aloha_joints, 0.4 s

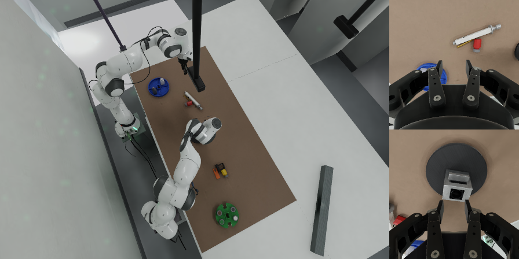R joints 23 22 14 -100 17 121 82, 482 39 115, -19 28 -94, -81 -59 -1, 40. L joints 5 -1 -3 -98 -3 97 9, 556 452 310, -2 -4 -100, -7 -100 4, 47. Camera 273 -331 1453, 13 28 -95, 91 -42 0
[0.083, -0.025, -0.060, -1.705, -0.046, 1.693, 0.163, 0.53, 0.409, 0.383, 0.247, -1.738, 0.293, 2.105, 1.430, 0.46]

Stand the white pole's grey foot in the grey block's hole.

[0.085, -0.142, -0.015, -1.979, -0.196, 1.943, 0.467, 0.53, 0.346, 0.309, 0.215, -1.724, 0.235, 1.972, 1.224, 0.45]
